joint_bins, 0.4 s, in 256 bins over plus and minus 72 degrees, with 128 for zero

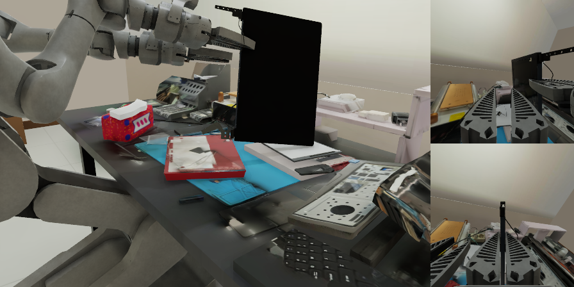R joints -76 13 -39 -121 -1 -70 -58, 615 -68 292, 91 -32 -27, -24 -92 30, 12. L joints 70 57 42 -125 -67 1 23, 621 36 253, 86 -49 -13, -45 -86 26, 41. Camera 36 -763 356, 53 77 -34, 82 -57 0

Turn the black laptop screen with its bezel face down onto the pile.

128 128 128 128 128 128 128 0 80 117 119 139 70 190 153 90
